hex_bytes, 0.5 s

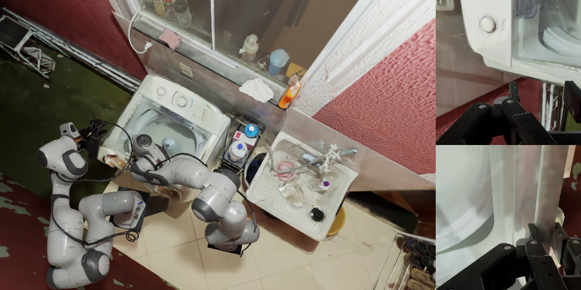R -451 1405 186, -36 92 -13, -48 -31 -82, 16. L -559 1202 323, 32 76 57, -38 65 -66, 46. Camera 1899, 0 98 19, 100 0 0

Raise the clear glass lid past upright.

71C78F4945CF7F1894FF97FD8077FE800800800794
